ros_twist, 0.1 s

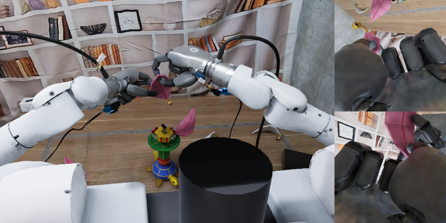R 470 33 433, 33 62 -71, -74 -30 -60, 1, tips -26 -166 220, -24 -173 221, -7 -148 128, 12 -151 122, 32 -151 116. L 493 33 375, 11 -75 -65, 97 23 -10, 3, tips -34 161 224, -36 170 224, -12 147 136, 10 150 133, 29 151 125. Camera -204 71 813, 80 -8 -59, -10 -99 0

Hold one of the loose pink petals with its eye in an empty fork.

right_twist: {linear: {x: -0.013, y: 0.010, z: 0.000}, angular: {x: 0.00, y: 0.00, z: 0.00}}
right_gripper: {position: 0.000}
right_thumb: {thumb_x: 0.000, thumb_y: 0.000, thumb_z: 0.000}
right_index: {index_x: 0.000, index_y: 0.000, index_z: 0.000}
right_middle: {middle_x: 0.000, middle_y: 0.000, middle_z: 0.000}
right_ring: {ring_x: 0.000, ring_y: 0.000, ring_z: 0.000}
right_little: {little_x: 0.000, little_y: 0.000, little_z: 0.000}
left_twist: {linear: {x: 0.000, y: 0.000, z: 0.000}, angular: {x: 0.00, y: 0.00, z: 0.00}}
left_gripper: {position: 0.000}
left_thumb: {thumb_x: 0.000, thumb_y: 0.000, thumb_z: 0.000}
left_index: {index_x: 0.000, index_y: 0.000, index_z: 0.000}
left_middle: {middle_x: 0.000, middle_y: 0.000, middle_z: 0.000}
left_ring: {ring_x: 0.000, ring_y: 0.000, ring_z: 0.000}
left_little: {little_x: 0.000, little_y: 0.000, little_z: 0.000}
